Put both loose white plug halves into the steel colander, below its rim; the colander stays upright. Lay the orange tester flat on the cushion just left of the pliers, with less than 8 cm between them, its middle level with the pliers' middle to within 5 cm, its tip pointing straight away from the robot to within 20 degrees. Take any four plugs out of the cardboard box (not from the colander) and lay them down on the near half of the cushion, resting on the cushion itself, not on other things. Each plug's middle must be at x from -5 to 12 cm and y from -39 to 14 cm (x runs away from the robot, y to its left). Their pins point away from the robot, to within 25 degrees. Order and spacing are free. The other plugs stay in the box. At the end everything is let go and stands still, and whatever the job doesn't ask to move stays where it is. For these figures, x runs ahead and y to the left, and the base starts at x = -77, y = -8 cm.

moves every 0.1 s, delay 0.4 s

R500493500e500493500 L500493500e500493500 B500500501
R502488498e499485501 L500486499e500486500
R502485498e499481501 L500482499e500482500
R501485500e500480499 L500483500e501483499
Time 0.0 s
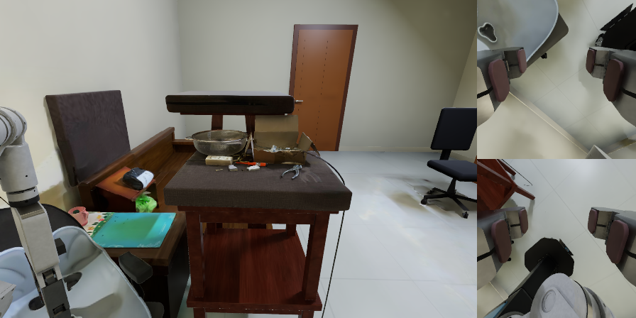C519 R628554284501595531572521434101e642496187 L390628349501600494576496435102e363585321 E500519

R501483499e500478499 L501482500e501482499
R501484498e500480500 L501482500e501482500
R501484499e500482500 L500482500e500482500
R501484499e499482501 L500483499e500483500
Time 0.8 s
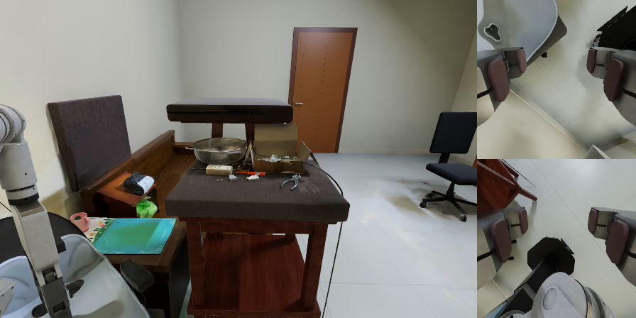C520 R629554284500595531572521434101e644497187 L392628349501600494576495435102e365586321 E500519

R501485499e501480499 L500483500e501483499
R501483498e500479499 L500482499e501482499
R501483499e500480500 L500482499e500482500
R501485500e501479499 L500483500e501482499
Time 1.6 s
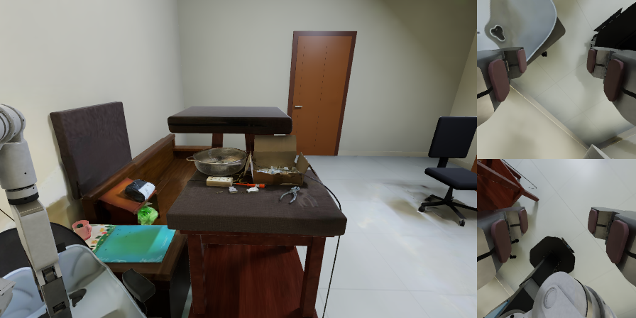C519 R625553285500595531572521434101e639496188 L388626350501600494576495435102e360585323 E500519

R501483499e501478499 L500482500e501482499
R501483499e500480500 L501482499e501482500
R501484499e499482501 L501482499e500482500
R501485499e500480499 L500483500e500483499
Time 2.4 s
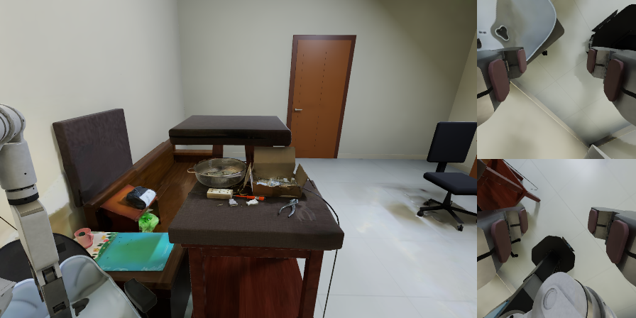C520 R626554281501595531571521433101e639498185 L390628351501600494575496434102e363587323 E500519

R501501499e501496498 Le501499499
R501501498e501496498 Le501499499
hold
hold
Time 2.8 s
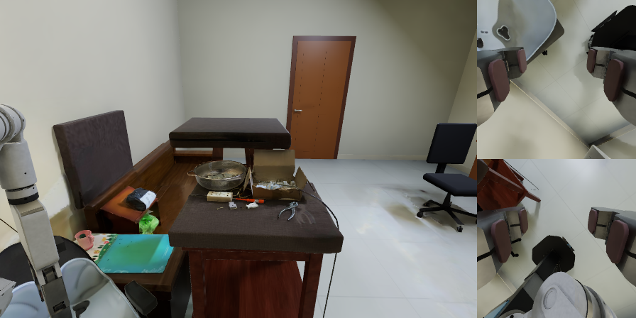C519 R628558282501595530571521433101e641500186 L392631351501600494575495434102e364589324 E500519

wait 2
B504498505
B509496511
B513494515
B516492518
B518492520
B518492521
B518492521
B518492521
B517492521
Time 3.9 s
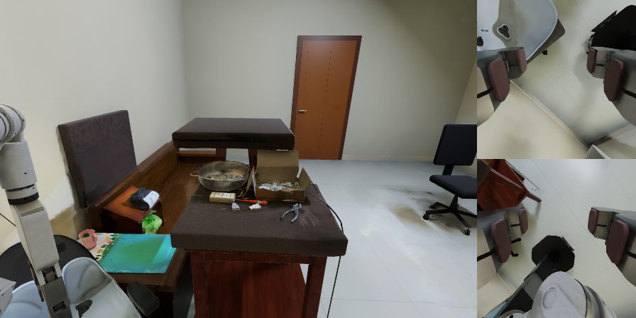C519 R630553287500595530572521434101e644496191 L392627351501600494576495436102e365585322 E500519

B517492521
B517492521
B517492522
B518492522
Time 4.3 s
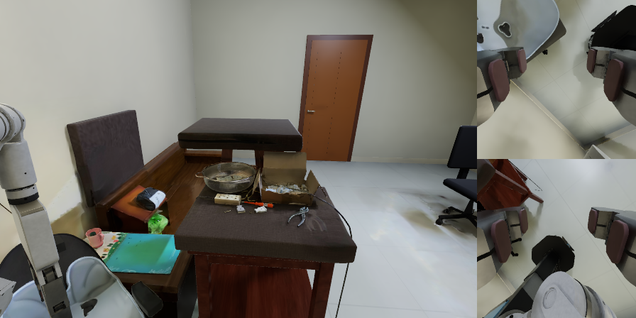C519 R625556288500595530572521434101e639499191 L387629352501600494576495435102e360588324 E500519

B518492521
B518491521
B518491521
B517491522
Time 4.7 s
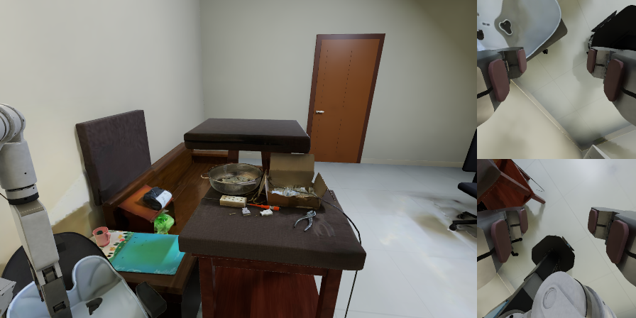C519 R627557284500595530572521434101e642500188 L390630349501600494576495435102e363589321 E500519

B517492522
B517492522
B517492522
B518492521
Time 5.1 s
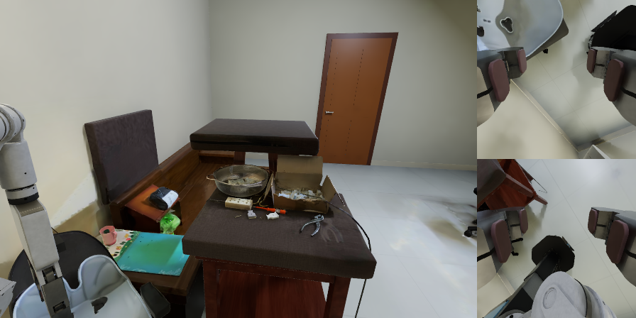C519 R626557282500595530572521433101e640500186 L389631349501600494576495435102e362589321 E500519

B518492521
B518492521
B517492521
B517492522
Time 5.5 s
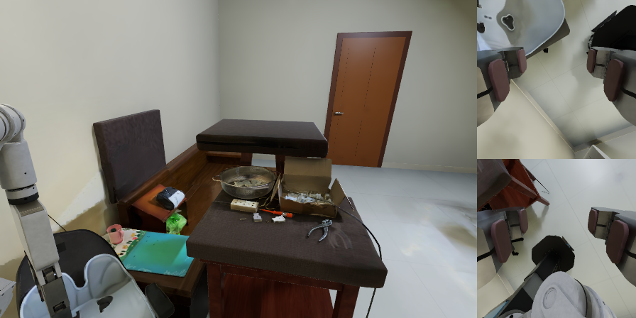C519 R626556284501595530571521433101e639498187 L390629352501600494575495434102e362588324 E500519

B517491522
B517491522
B518491521
B518492521
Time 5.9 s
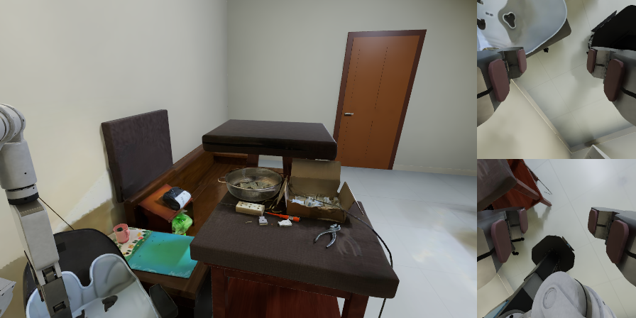C519 R627556284500595530572521434101e641499188 L389630349501600494576495435102e362588320 E500519

B518492521
B517492522
B517492522
B517492522
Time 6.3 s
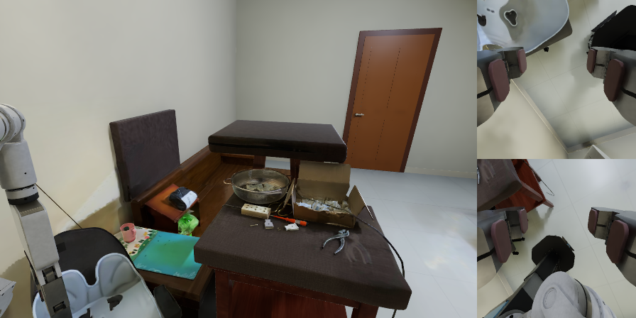C519 R628557283500595530572521434101e642499187 L391630348501600494576495435102e364588320 E500519

B517492522
B517492521
B517491521
B517491521
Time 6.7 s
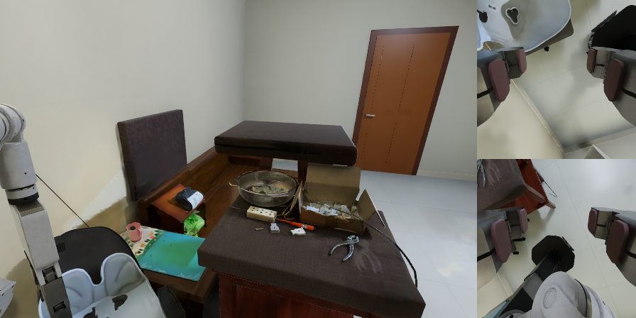C519 R628558287500595530572521434101e642501191 L390631352501600494576495435102e363590323 E500519

B517491521
B518492521
B518492522
B518492522
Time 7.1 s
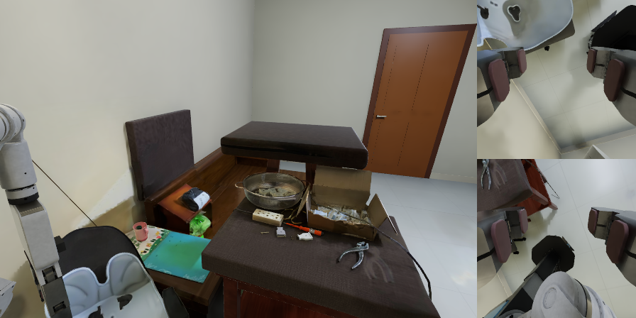C519 R626555282500595530571521433101e639498186 L389629349501600494575495435102e361587321 E500519

B517492522
B517492522
B517491522
B517491521
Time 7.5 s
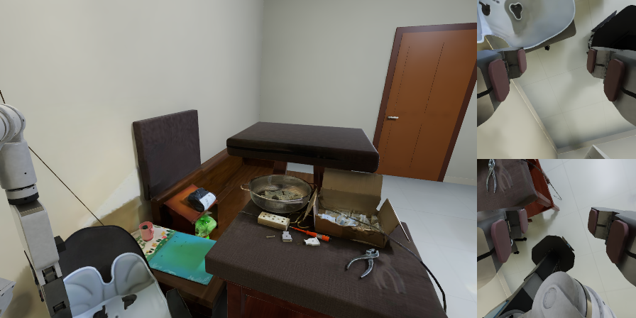C519 R632552287500595530572521434101e646495191 L394626352501600494576495435102e367584324 E500519

B517491521
B517492521
B517492521
B517492522
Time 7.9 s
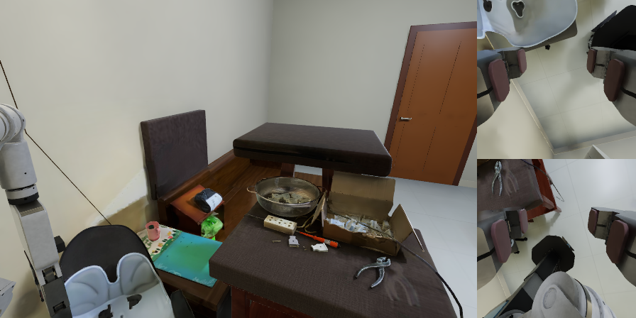C519 R625556282501595530571521433101e638499186 L388630350501600494575495434102e361588322 E500519

B517492522
B518492521
B518492521
B518492521
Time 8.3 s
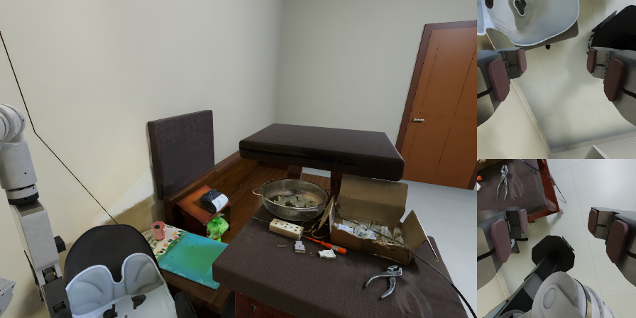C520 R627558283501595530571521433101e640501187 L390631351501600494575495434102e363590323 E500519

B517492521
B517492522
B517492522
B518492522
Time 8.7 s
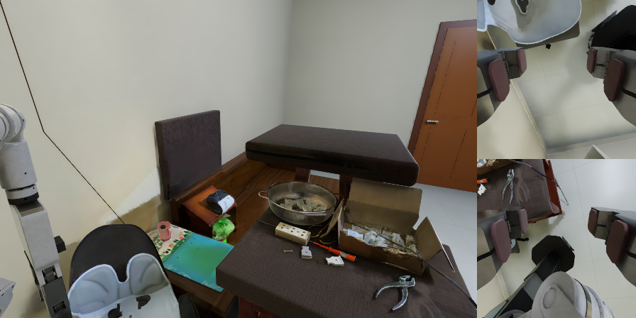C520 R626559285500595530572521434101e641501189 L388632349501600494576495436102e362591320 E500519

B518493522
B518493521
B518493521
B518493521
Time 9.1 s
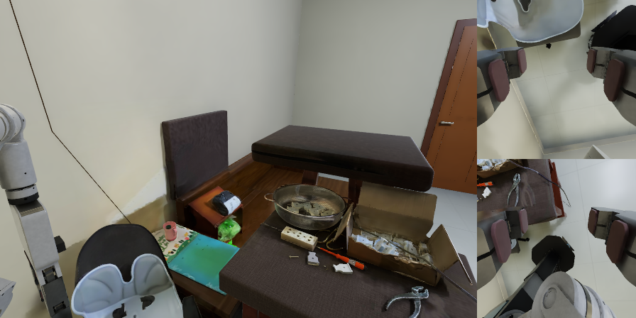C519 R628556288500595530572521434101e642498192 L390629353501600494576495435102e363588325 E500519

B518493521
B513495516
B508497511
B504499507
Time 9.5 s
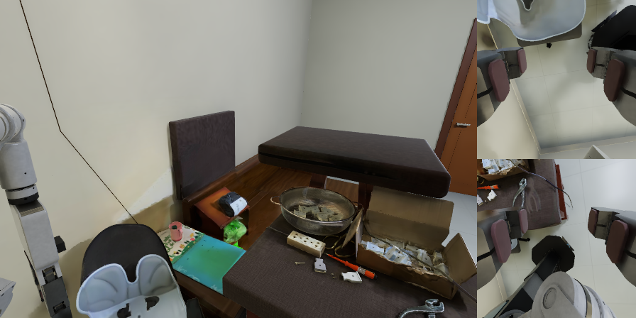C519 R629554286501595530571521433101e642496190 L392627354501600494575495434102e365586326 E500519

hold
hold
hold
hold
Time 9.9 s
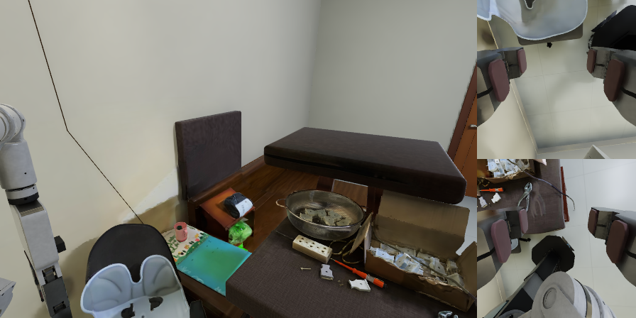C519 R627556283500595530572521433101e640499187 L389629350501600494576495435102e362588322 E500519

hold
E325605
E325605
E371559
E441514
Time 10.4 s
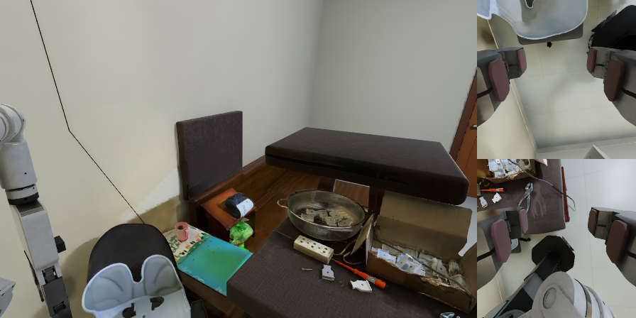C519 R628557282501595530571521433101e641499185 L391630349501600494575495434102e364588321 E492524

E487501
hold
hold
R486506504498509502500
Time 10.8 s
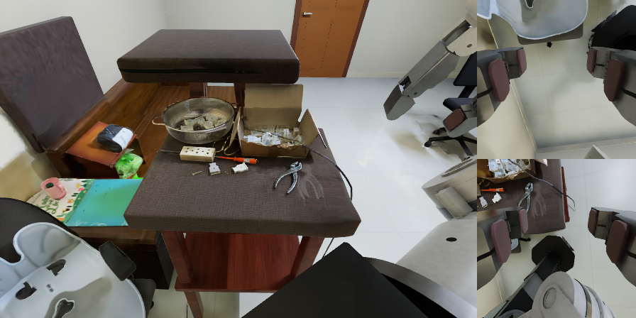C540 R584552341485595526596521480101e645494266 L346625274504600496599495484102e338584236 E467540

R474512508495518503500
R464519511493526503495
R454523514492533505495e463471513
R452525515491535504500e460471521
R450526514491534504500
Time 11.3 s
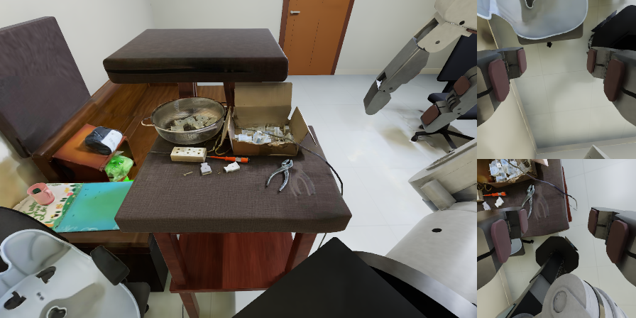C540 R576551347484596524593523473101e642488274 L349622265504600496599495489102e342581227 E465540

R451526514492534503492
R452525516492535502494e443476523
R451525516492536502500e449482535
R449526515492535502500
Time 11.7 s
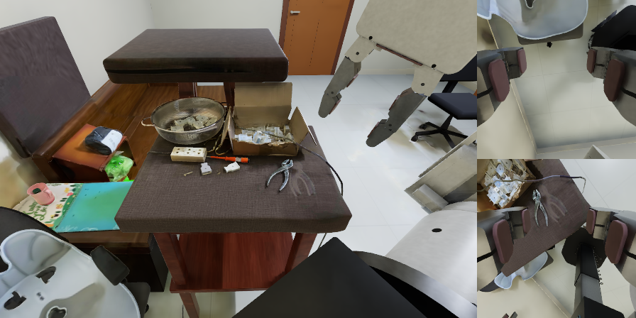C540 R557560353486597519569523431097e627477278 L349622265504600496599495489102e342581227 E465540

R449527515493535501494
R450527515494535501494e452496542
R450526514494535501500e452501543
R449526514493535501500
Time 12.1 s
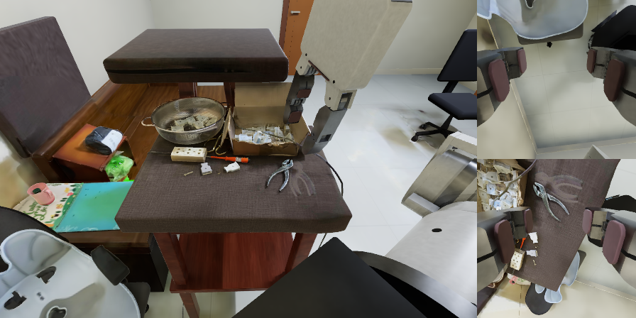C540 R532572361491599512512513402088e600468291 L349622265504600496599495489102e342581227 E465540

R449527515494535500488
R449527515495535499488
R449527514495534498500
R450527514495534498500e446529535
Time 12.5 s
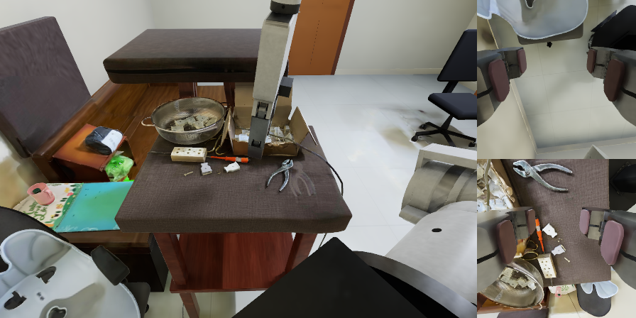C540 R510583368493600507457503410079e578468307 L349622265504600496599495489102e342581226 E465540

R461526511497527499500e459526529
R471524507498520499500
R485521503498510499500
R495518501e500506515
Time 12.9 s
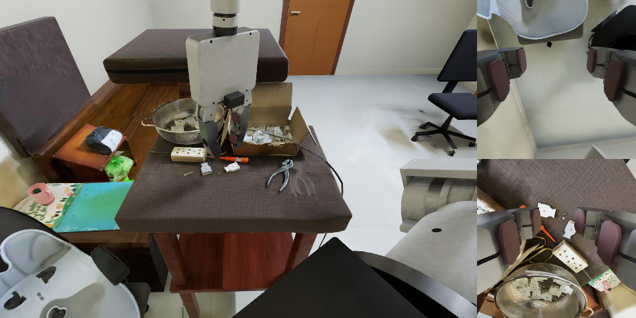C540 R488594376497600502415498447066e555476320 L349622265504600496599495489102e342581226 E465540

R500509500e506501511
R500502498
hold
hold
